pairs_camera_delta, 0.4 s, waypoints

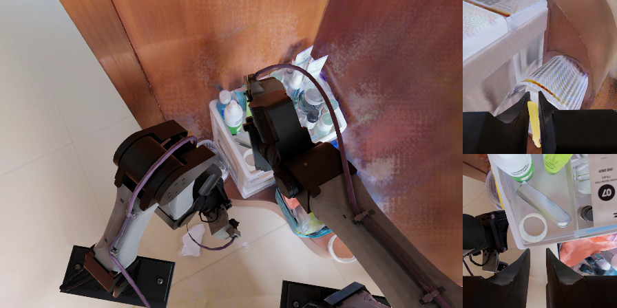R 63 -12 701, -19 -29 94, 96 -27 11, 17. L -31 78 949, 50 1 87, -71 58 40, 9. Camera 1028, 0 -31 -95

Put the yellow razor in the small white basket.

R: position x=+7 y=+7 z=+47 rotation rx=-1.6 ry=+4.9 rz=+9.6 grip=-1 | L: position x=+0 y=+0 z=+0 rotation rx=+0.0 ry=+0.0 rz=+0.0 grip=-9
